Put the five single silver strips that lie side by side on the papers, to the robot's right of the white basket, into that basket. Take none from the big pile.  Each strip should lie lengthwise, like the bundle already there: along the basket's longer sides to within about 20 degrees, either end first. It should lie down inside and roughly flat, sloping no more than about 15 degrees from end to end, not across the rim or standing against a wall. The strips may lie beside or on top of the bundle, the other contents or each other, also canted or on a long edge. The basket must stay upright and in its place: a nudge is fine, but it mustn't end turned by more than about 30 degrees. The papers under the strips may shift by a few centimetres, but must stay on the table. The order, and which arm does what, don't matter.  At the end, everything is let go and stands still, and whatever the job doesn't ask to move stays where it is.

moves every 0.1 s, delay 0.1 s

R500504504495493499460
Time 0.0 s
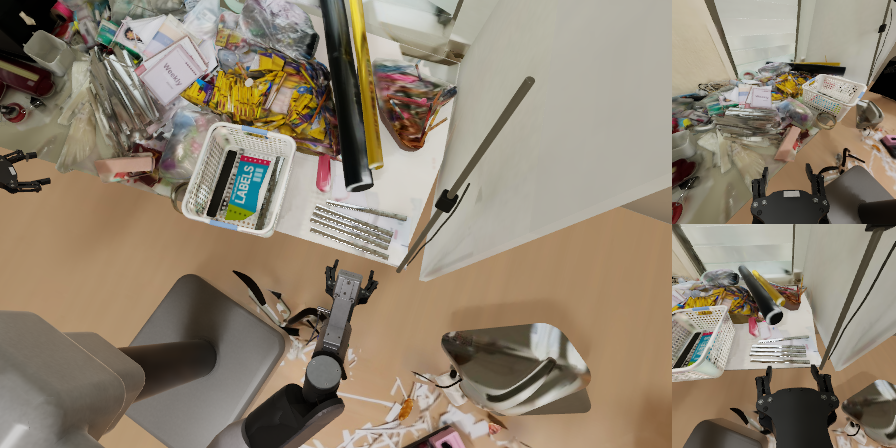C576 R507724282523557579596503471070e438718182 L327726340569557545555499417071e287699229

R500507509491487499460
R503506510489485497466
R503506511489485497485
R503507511489484496495
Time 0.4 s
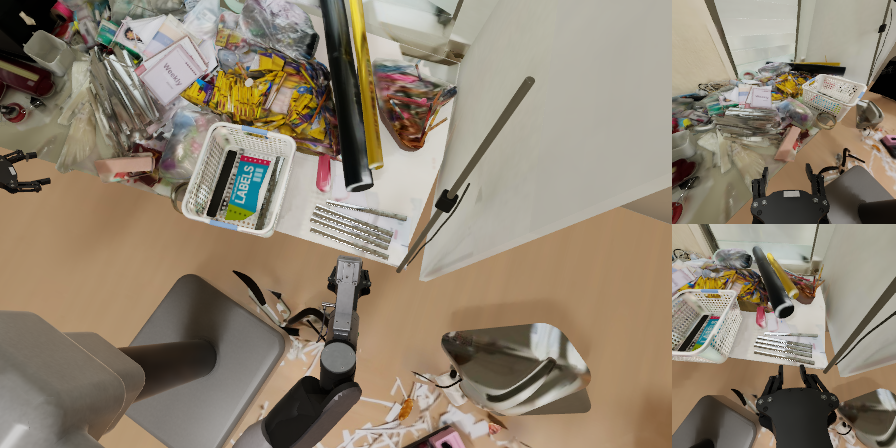C576 R506727285509566575599499488027e451714180 L327726340569557545555499417071e287699229

R503507511490484495500
R504507510490485494500
R503507510490485494500e539470505
R503507511490485494500e538468507
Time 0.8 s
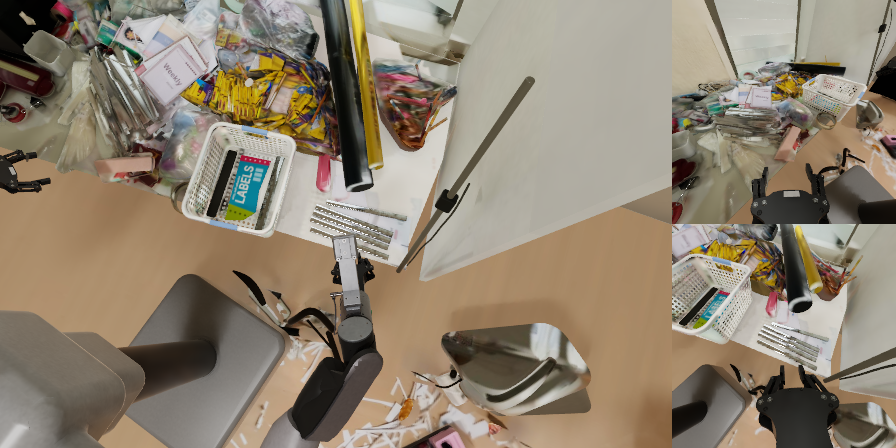C576 R506731290497576565599493513024e466705183 L327726340569557545555499417071e287699229

R506508509490485492500
R504507511491485492500
R503507512491486492500
R503507513492486492500e522474519
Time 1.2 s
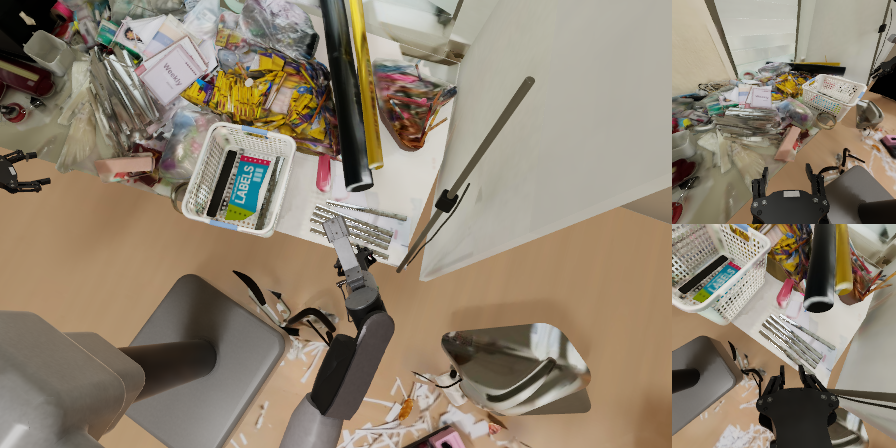C576 R506735294492585552592487536024e478695188 L327726340569557545555499417071e287699229

R503507513493485491500e520473518
R507508510492485489500
R503508512493485490500
R500509515495485490500
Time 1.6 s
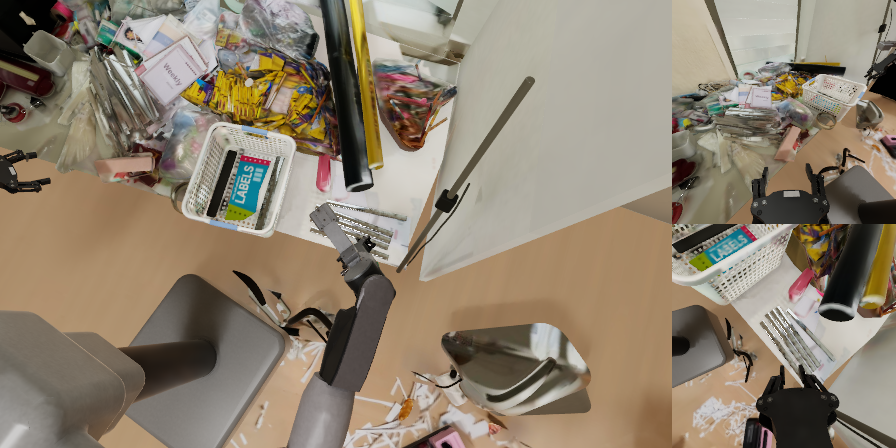C576 R507740298494591540580480557024e484687196 L327726340569557545555499417071e287699229

R500511514495485490500e507485519
R500513514495486490500e507485518
R504512513496486488500
R501514513497486488500
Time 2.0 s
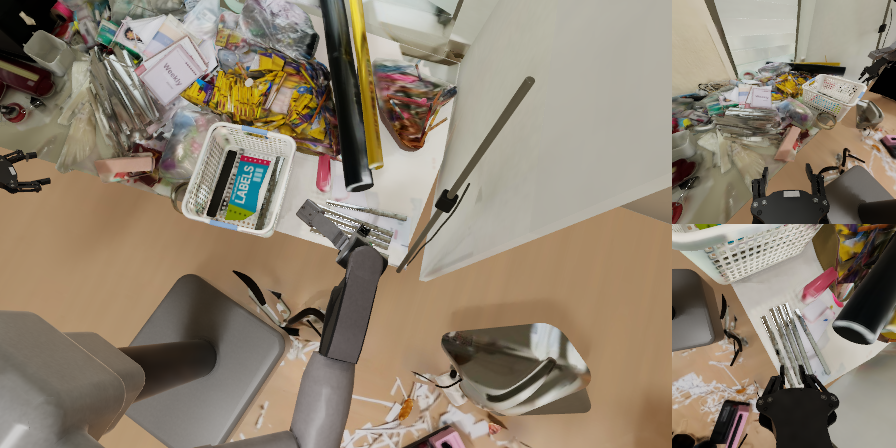C576 R507745303500594533562474574024e486683204 L327726340569557545555499417071e287699229

R499515512498488490500
R499511509499491493500
R500509506499494495500e503492506
R501508505500495496500e504491505
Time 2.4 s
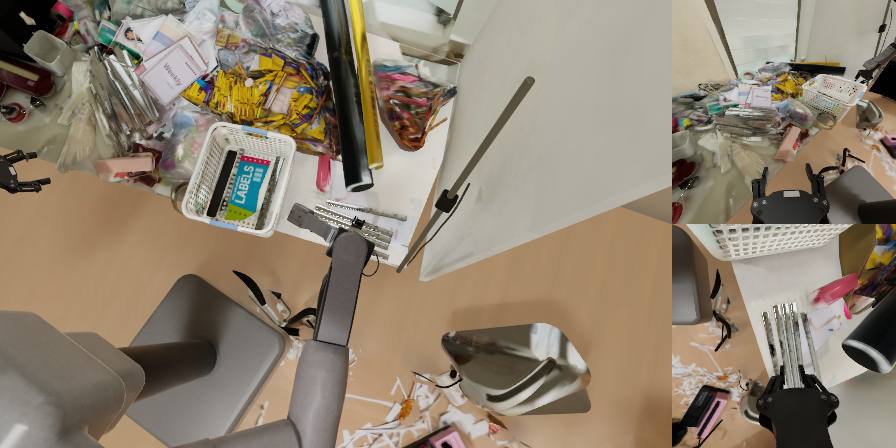C576 R507751308507595531546469583024e485683208 L327726340569557545555499417071e287699229

R504506503499495496500
R503505502499496497500
R500505504500497497500
R500506504500497497500
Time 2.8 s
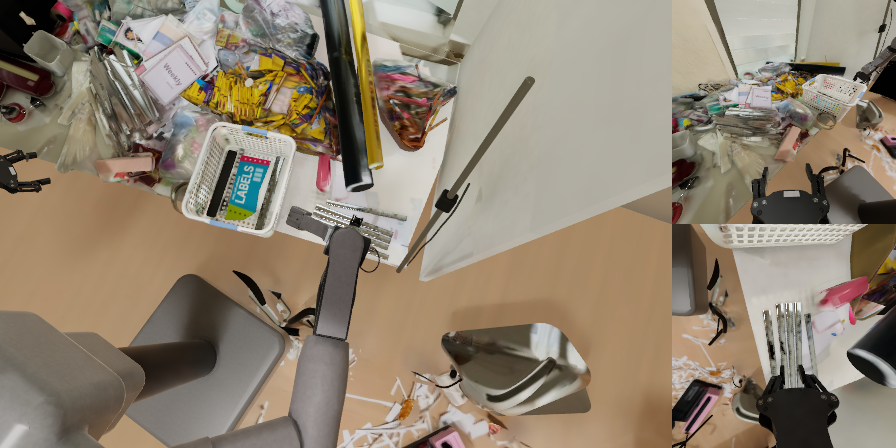C576 R508753309510594531539467586024e486681210 L327726340569557545555499417071e287699229

R500506503500497497500
R500505502500497498500
R499503501
Re502495501
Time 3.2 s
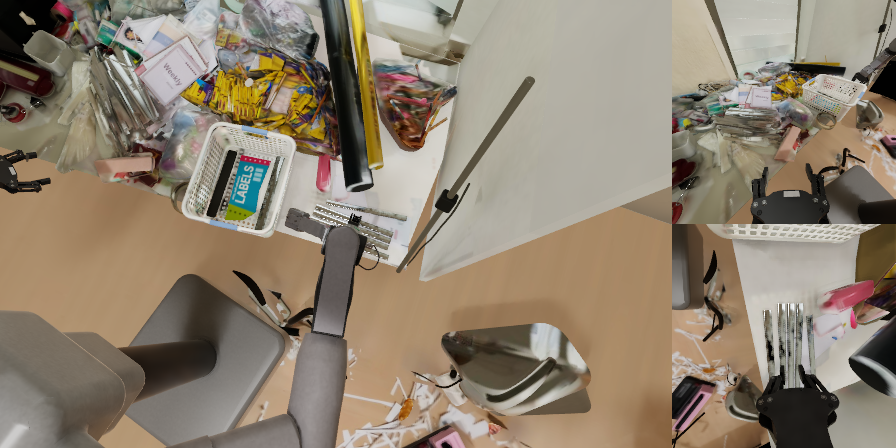C576 R508755310512594532534466588024e485681211 L327726340569557545555499417071e287699229

Re502495501
R503499500
R502499500
hold
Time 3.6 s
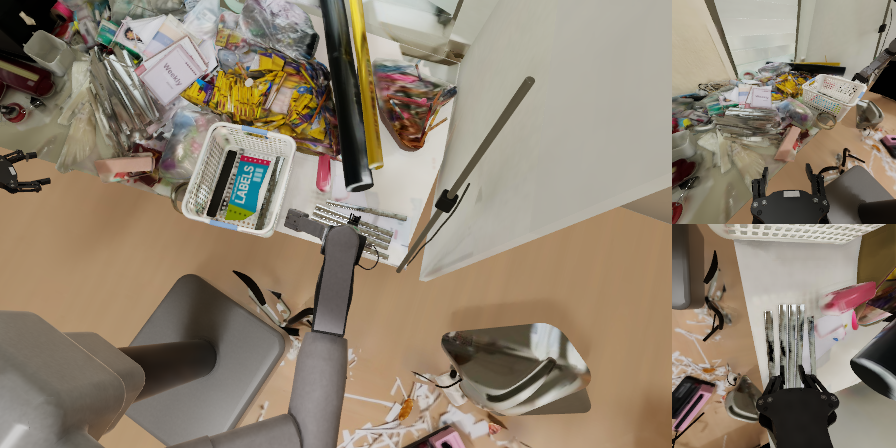C576 R507755310512594532534466588024e486680211 L327726340569557545555499417071e287699229

hold
R497505498503498506500
R493510495506495513500
R499511492503498509500
R504507495
R497507497
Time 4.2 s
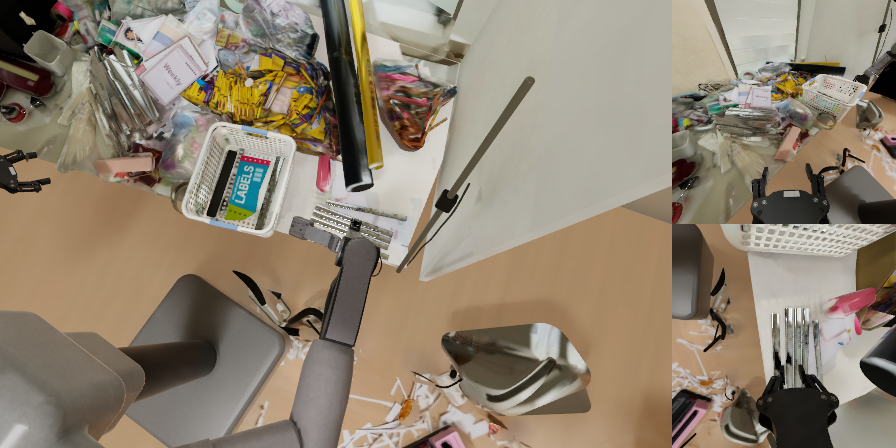C576 R506758309500593536534466588024e486681208 L327726340569557545555499417071e287699229

R494511495
R492510492
R491509490
R489509488
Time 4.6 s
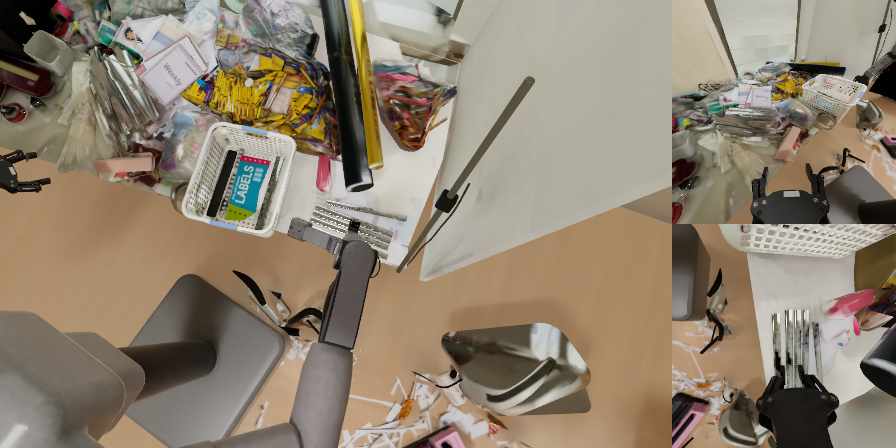C576 R505759309500592539534464587023e486682207 L327726340569557545555499417071e287699229

R488509487
R492503491
R497497496
R500496494492500503500
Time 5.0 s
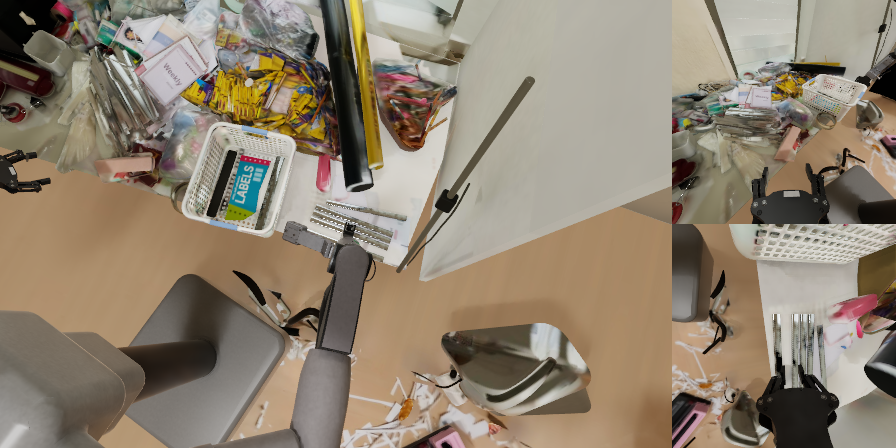C576 R502759307500592538534464587022e486682204 L327726340569557545555499417071e287699229

R502495493488500504500
R502494497488500504500
R502496498489500504500
R501498499492500502500e500487520
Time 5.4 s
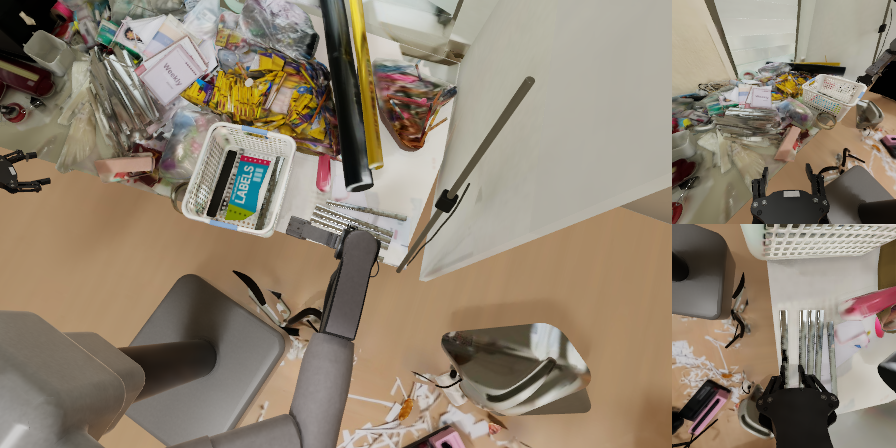C576 R503758303494598521536482592023e486679212 L327726340569557545555499417071e287699229

R501499498492500502500e500485521
R504499496490500502500
R503499498492500502500
R500499501497500501500
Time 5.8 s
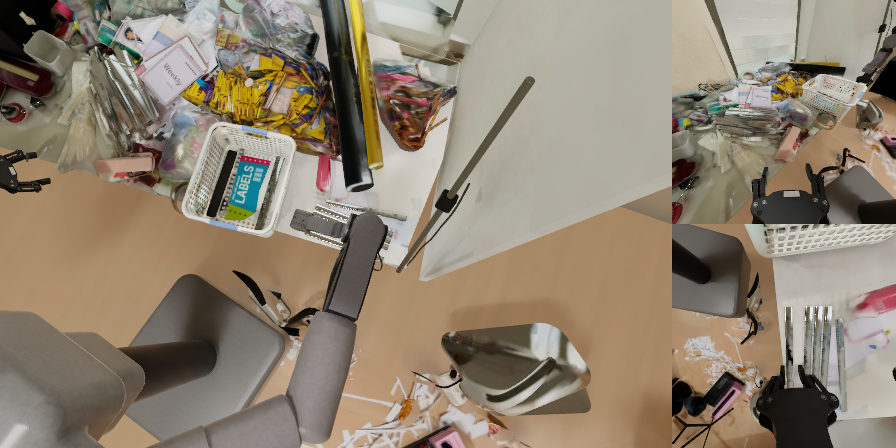C576 R503758301490599508536496593023e485675220 L327726340569557545555499417071e287699229

hold
hold
hold
R497503500499499499500
R495507500499499497500
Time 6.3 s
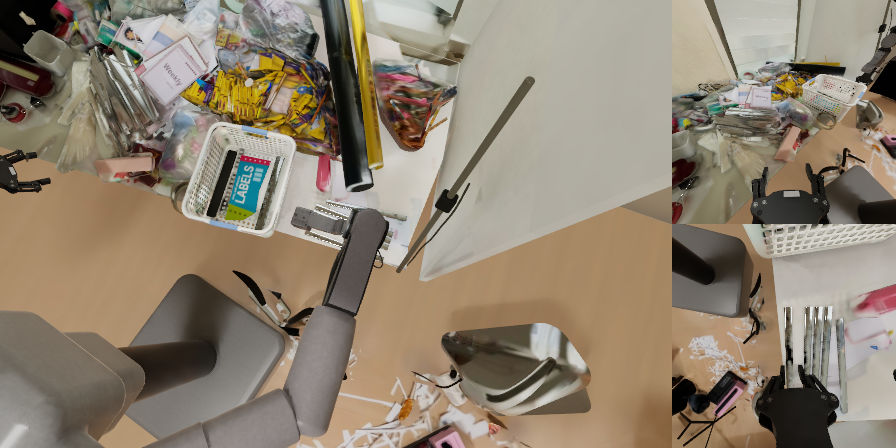C576 R503758301490599507536497593023e484675223 L327726340569557545555499417071e287699229

R495506501
R496505500e501494503
R499504500e502491504
R504503499
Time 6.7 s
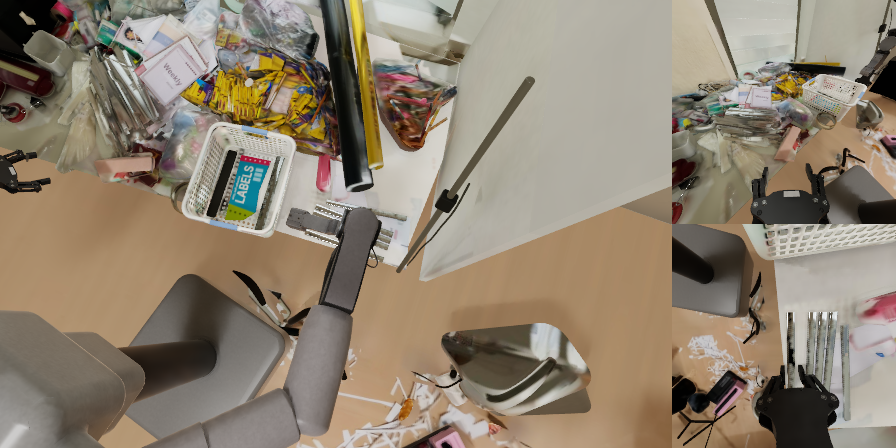C576 R501761301492599506535497593023e484674223 L327726340569557545555499417071e287699229

R503505499
R501505500
R498505499
R497506498e501495502
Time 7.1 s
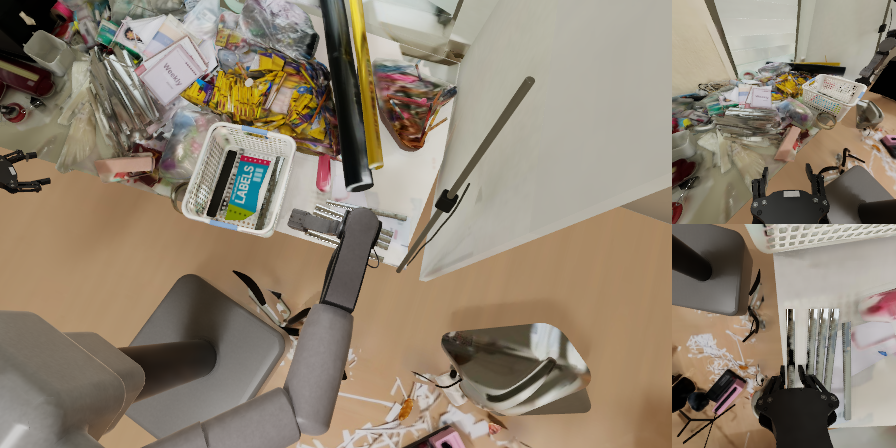C576 R502761301493600506535497593023e485673223 L327726340569557545555499417071e287699229

R497506497e502493502
R499506496
R498506496
R498506496
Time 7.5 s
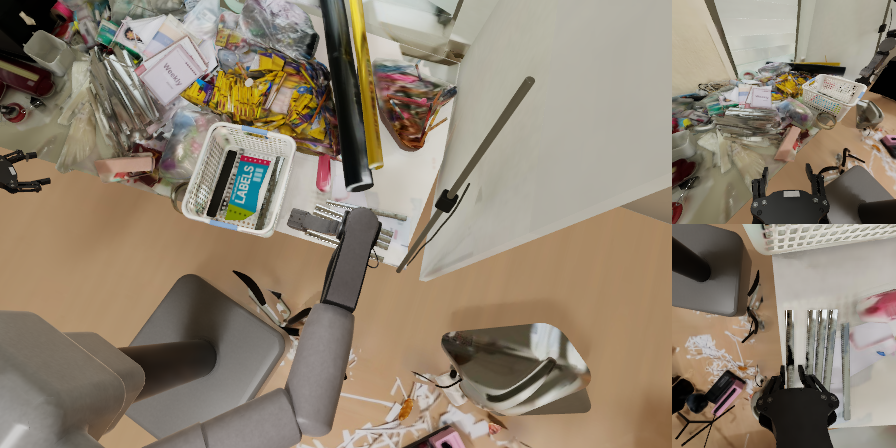C576 R502761301492599507536496593023e485671223 L327726340569557545555499417071e287699229

R498506496
R498506496
R498506496
R498506496
R498506496
R498506496
R498506496
R498506496
R498506496
R498506496
R498505496
R499503496
R499503496498499500477
R499503497498499500477
R499502499500500500487
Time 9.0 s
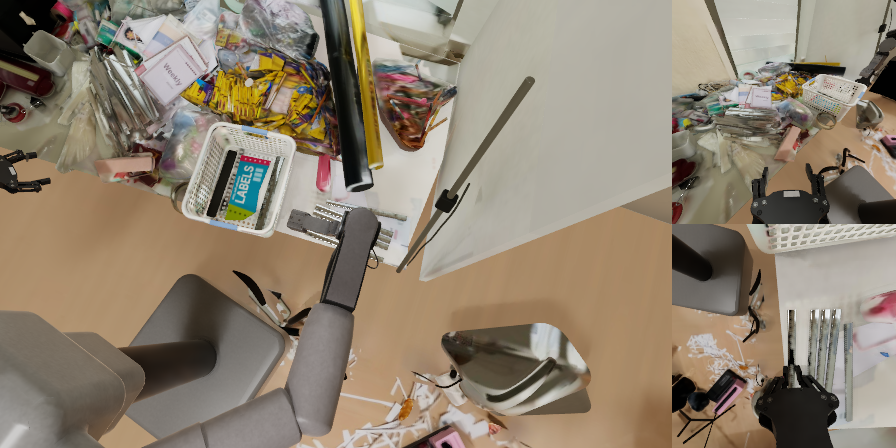C576 R502762301492600506535497594014e485671223 L327726340569557545555499417071e287699229

R499502499500500500487
R500502499500500500487
R501496500
R501490501
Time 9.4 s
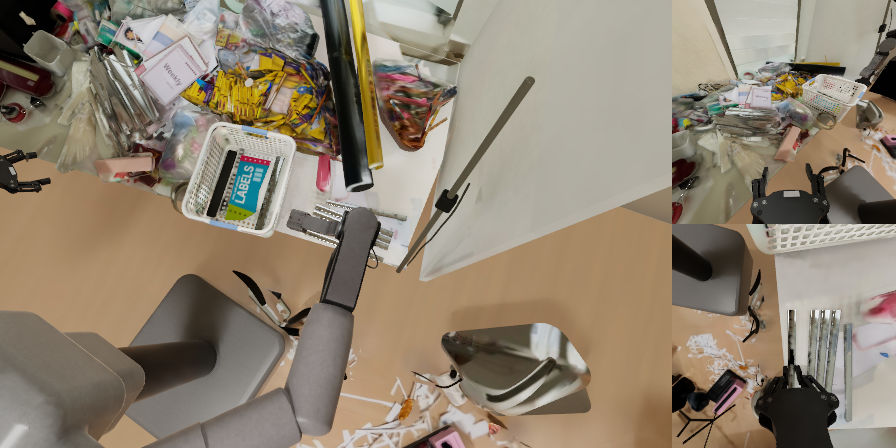C576 R501762301492600506535497594014e485671223 L327726340569557545555499417071e287699229

R501481501e505485500
R501476502e506481499
R505484501
R502494501
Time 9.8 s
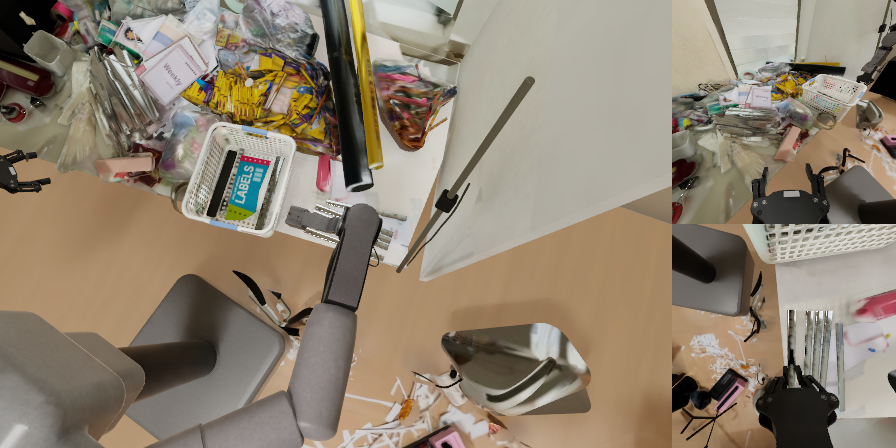C576 R502755301492600506535497593014e487666223 L327726340569557545555499417071e287699229

hold
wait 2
R490485505501507503490
R482470511502514506490
R479461516504516507490
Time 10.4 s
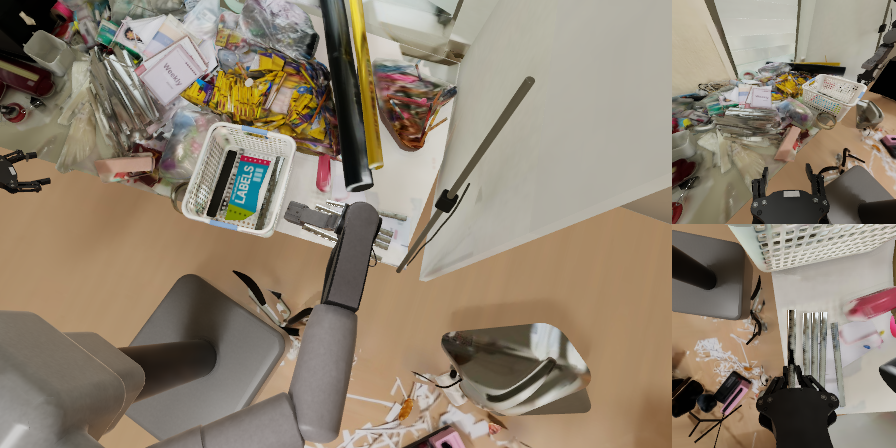C576 R499751302490599507543498590014e488665222 L327726340569557545555499417071e287699229

R479462516504517507490
R478465516504517506490e505484493
R478466516505517505490e505484494
R479469516504517503490
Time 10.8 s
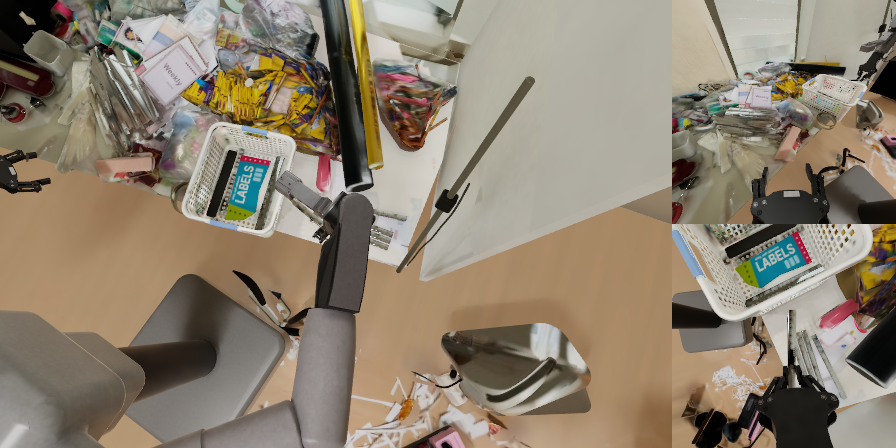C576 R489737309482597516565500576014e490661220 L327726340569557545555499417071e287699229

R477472517504517503490
R473476518505516503490
R473480517504517502490
R482490510502510502490
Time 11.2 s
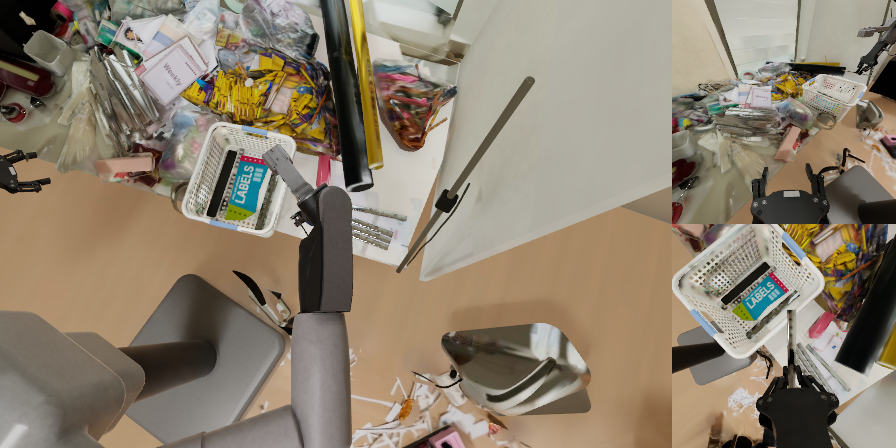C576 R480726315484595526583499555014e490659219 L327726340569557545555499417071e287699229

R478492512502509502490
R475491516502516501490
R476493513502509501490
R482495512501510499490
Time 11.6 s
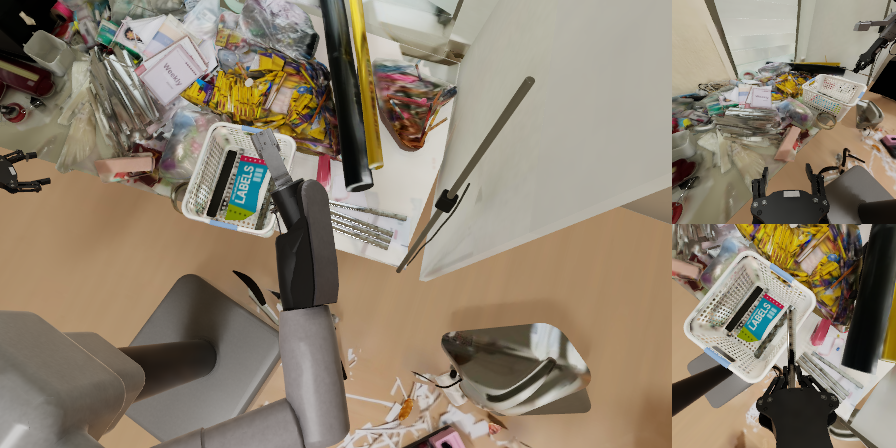C576 R471722320487594531592500539014e489661221 L327726340569557545555499417071e287699229

R476496517501515500490
R481496514500512498490e495477516
R476499515499515498490e491489522
R472501519499517498490
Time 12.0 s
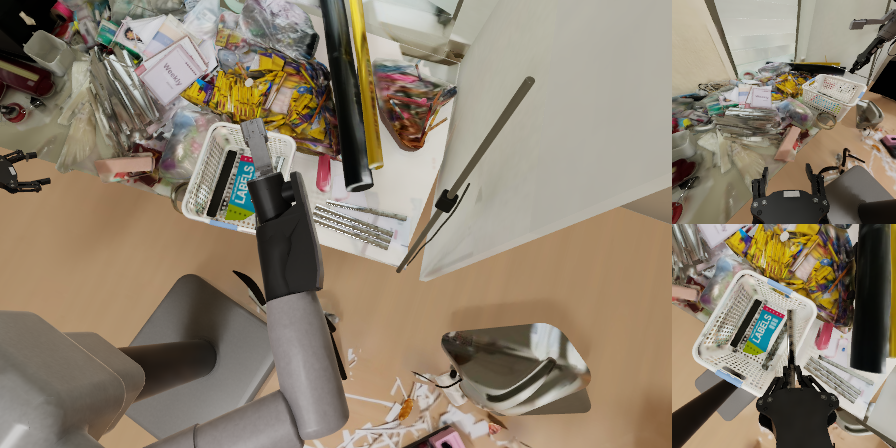C576 R464721325490594533596501527014e488655225 L327726340569557545555499417071e287699229

R476502515500512499490
R473509515499513500490e486494525
R473514517498515500490e482489529
R483510513498511498490
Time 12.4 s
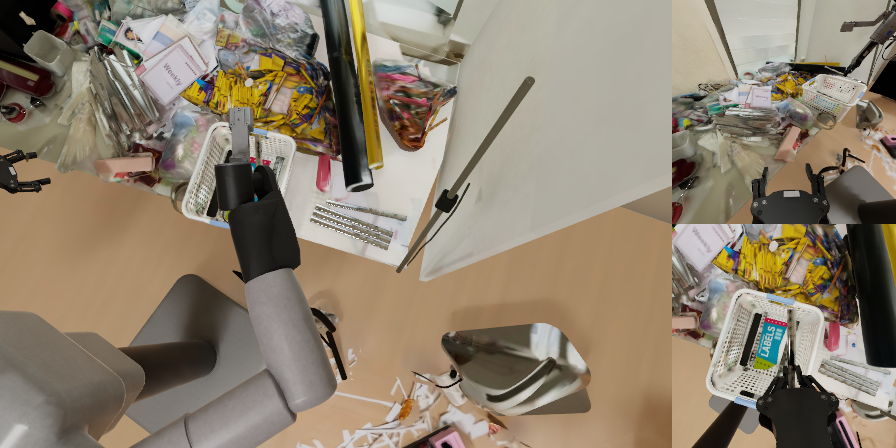C576 R453724331498594533600501503014e483655235 L327726340569557545555499417071e287699229

R487517510497508499490
R489527509495509500490
R485534508494509501490
R491536504493506501490
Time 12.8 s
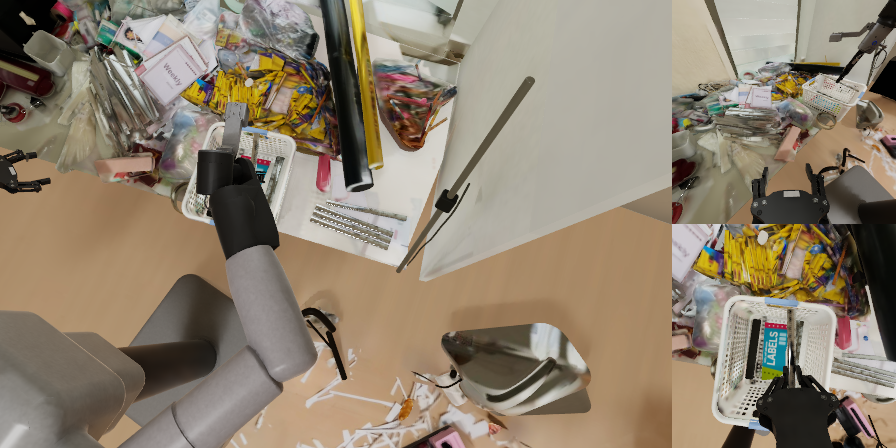C576 R447732336503596528599500489014e475656244 L327726340569557545555499417071e287699229

R497537501493503501490
R500536500494502501490
R499527499495502500490
R499522499496502500490e487516506
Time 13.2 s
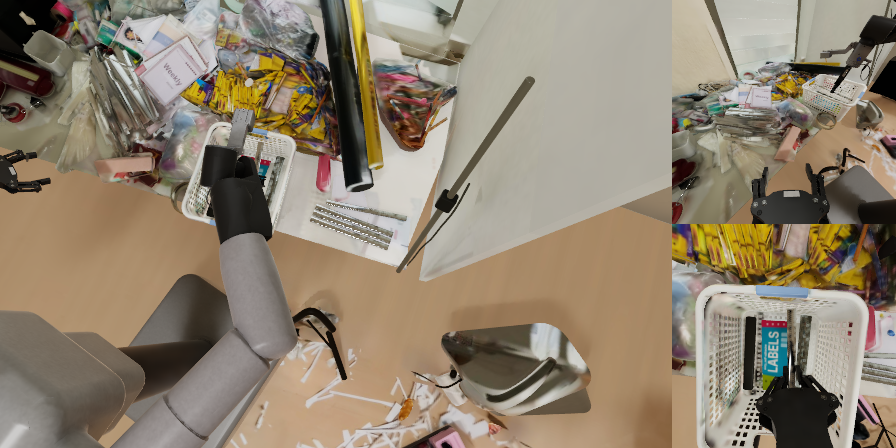C576 R446744337503598520599501485014e469661249 L327726340569557545555499417071e287699229

R499520500497501501490e488515505
R498520499497501501490
R499515499497501500490
R499512500
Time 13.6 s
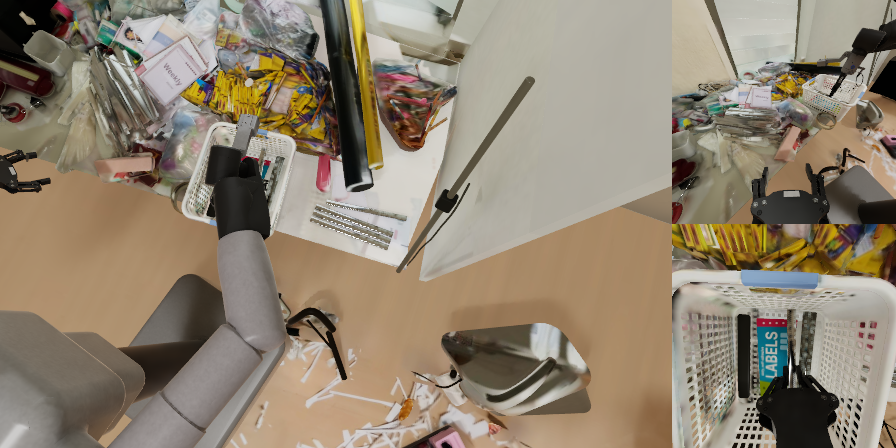C576 R446753336503599515599500483014e464666252 L327726340569557545555499417071e287699229

R500507500
R500506499498501500490
R500507500
R499508500
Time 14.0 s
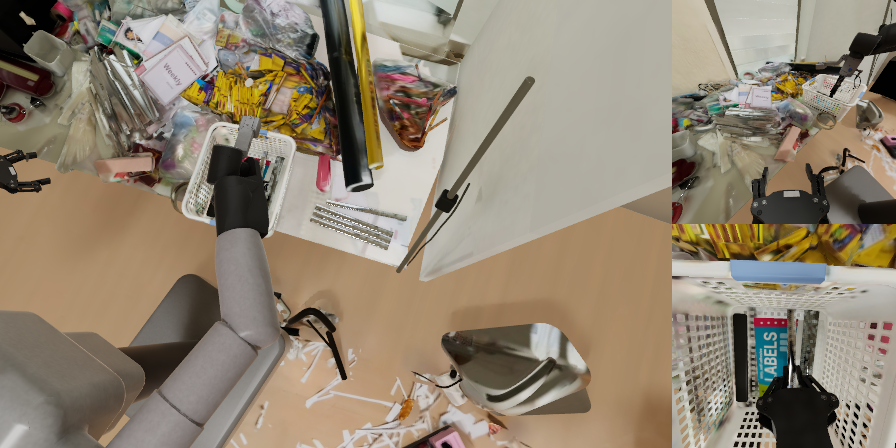C576 R446755336503599513598500482014e461667253 L327726340569557545555499417071e287699229

R500508499499500501490
R501508500
R501506500499501500490
R500504499499501500514
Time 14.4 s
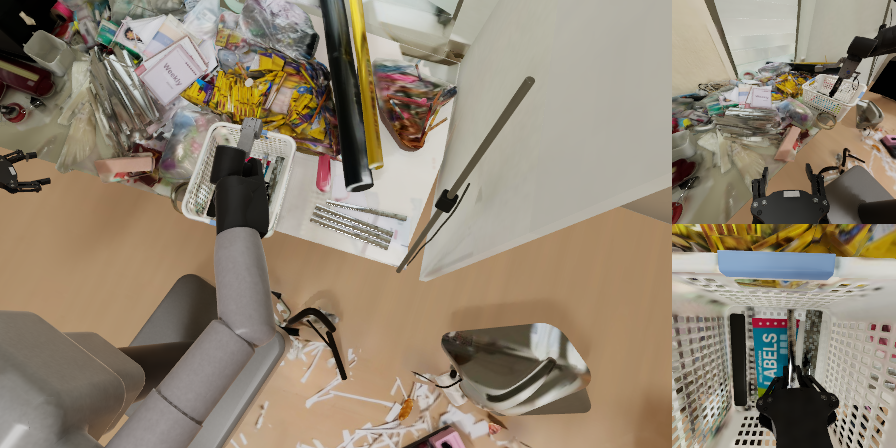C576 R446758336502599511598501482014e460668254 L327726340569557545555499417071e287699229

R500502500499500500510
R500501500499500500508
hold
hold
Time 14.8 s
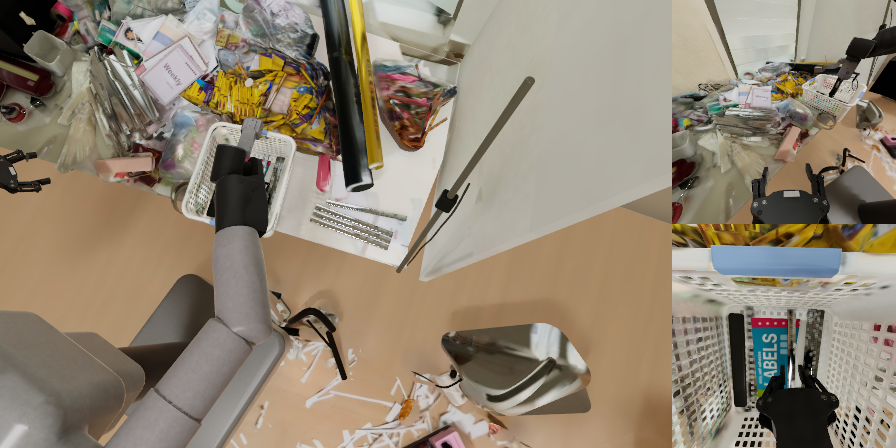C576 R445759336501599510598501482023e459668254 L327726340569557545555499417071e287699229

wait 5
R500480500505499499500
R500460500509497498500
R503446502512495498500
R505444502513495498500
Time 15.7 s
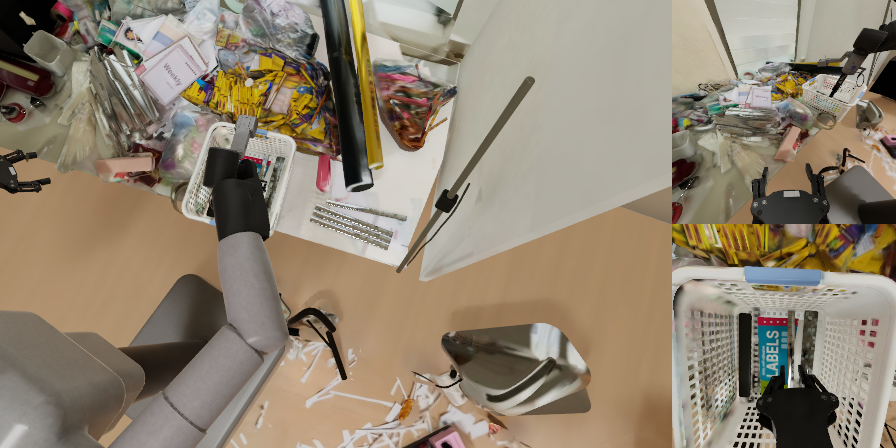C576 R445749336503598518599500484023e466665250 L327726340569557545555499417071e287699229

R515452497511490496500
R524461493508486495500
R530474490505485494500
R532483490504484494500
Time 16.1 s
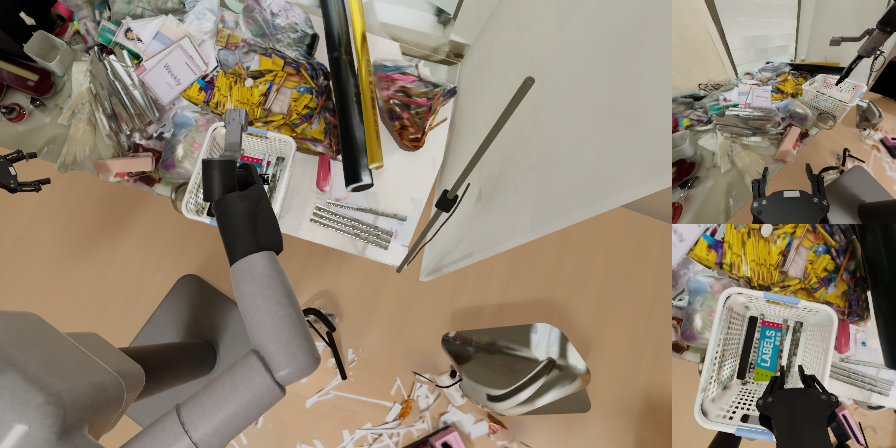C576 R452732334505595532600495501023e478658240 L327726340569557545555499417071e287699229

R532491488502484494500
R533494487502485494500e515476479
R533497487502485494500e513470480
R537497487501484492500
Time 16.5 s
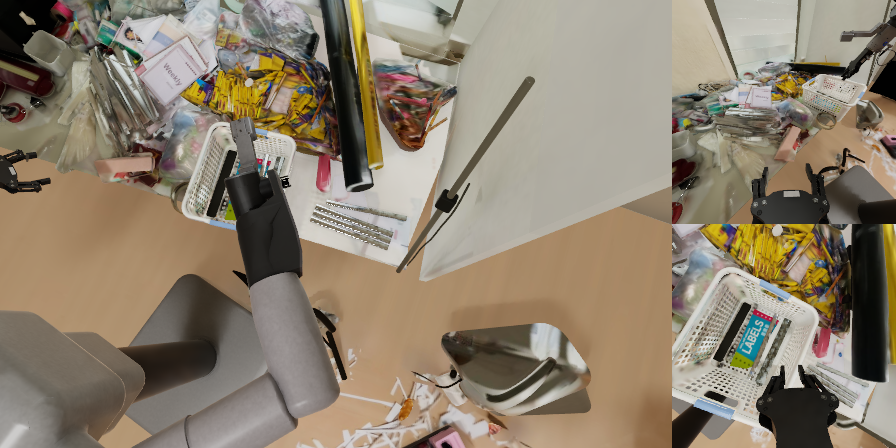C576 R464729330504593537596486525023e485652231 L327726340569557545555499417071e287699229

R535500487501485492500
R532503488501485491500
R530507488501485490500
R529509488501486490500
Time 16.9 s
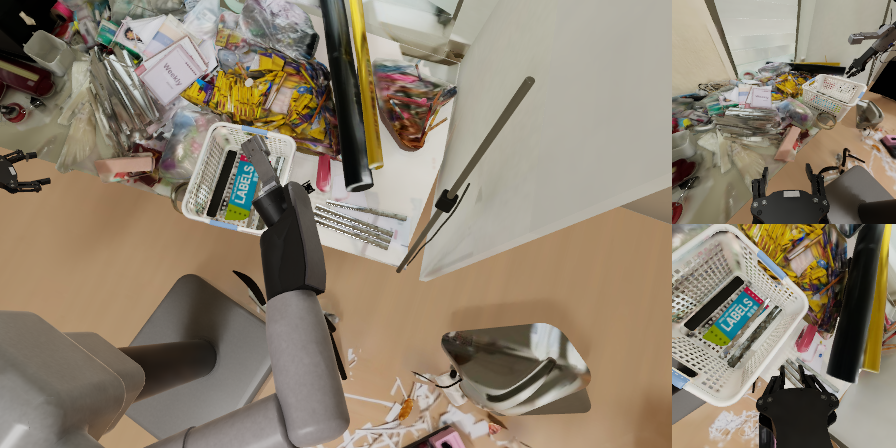C576 R478730326507591540585474546023e488644225 L327726340569557545555499417071e287699229

R528512488501486490500
R527514488501486490500
R526517488501487489500
R525518489502488488500
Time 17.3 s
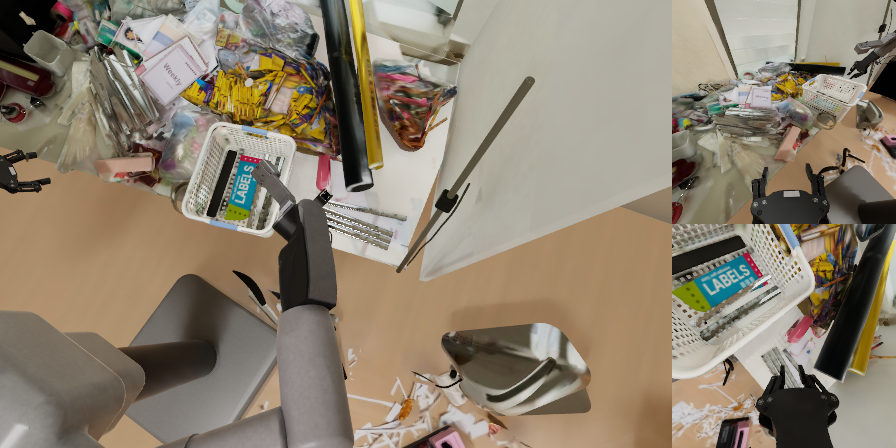C576 R489735322512589544568460562023e490641221 L327726340569557545555499417071e287699229

R523521489503488488500
R522524488503488488500
R519525488503490490500e505516488
R515522490503493492500e505518488
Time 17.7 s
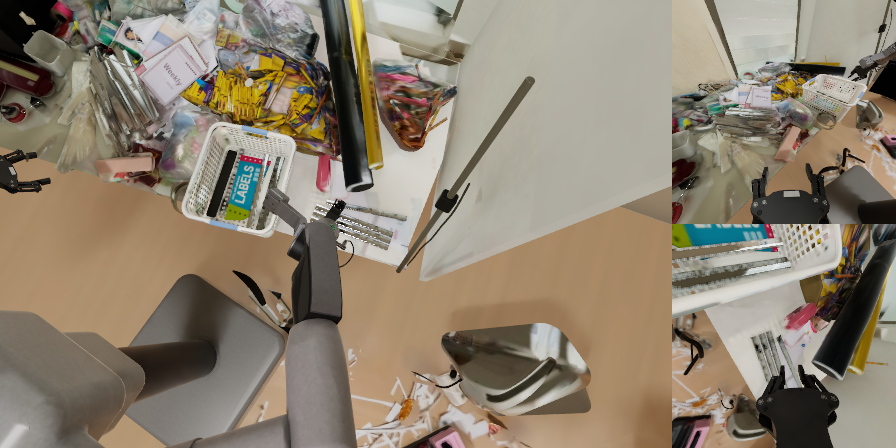C576 R499743319520583552547446570023e491643217 L327726340569557545555499417071e287699229

R512519492503495494500
R507511495502497496500
R507509495501498497500
R507508497502497496500
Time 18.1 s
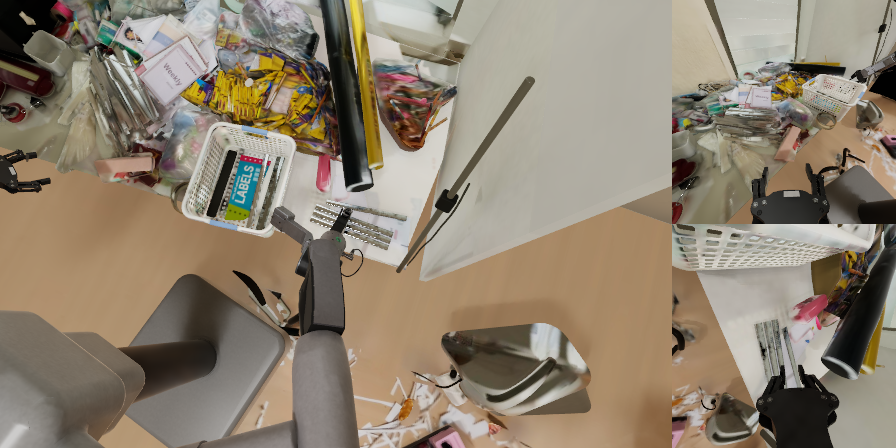C576 R503749317523579557537439570023e492648214 L327726340569557545555499417071e287699229

R507509496502497497500e502511492
R505508496501498498500e502511492
R505507496501499498500
R504506498502498498500
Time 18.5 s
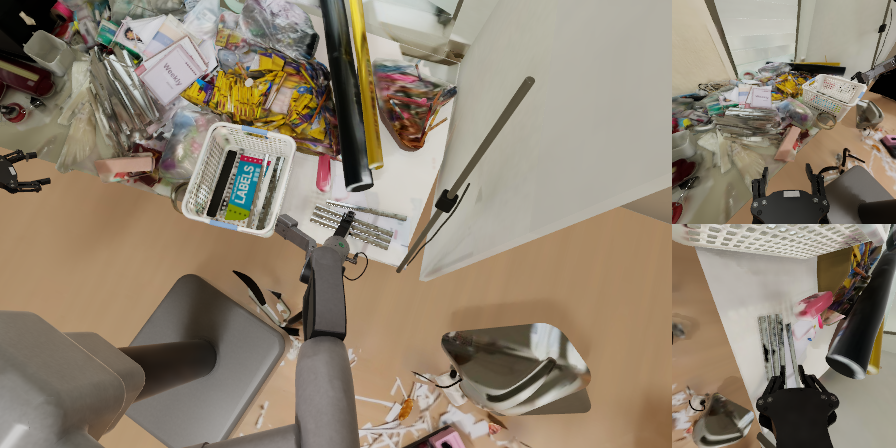C576 R506752316524577560532436570023e493651212 L327726340569557545555499417071e287699229

R505506497502498498500
R505506496501499498500
R503504497
R502502498
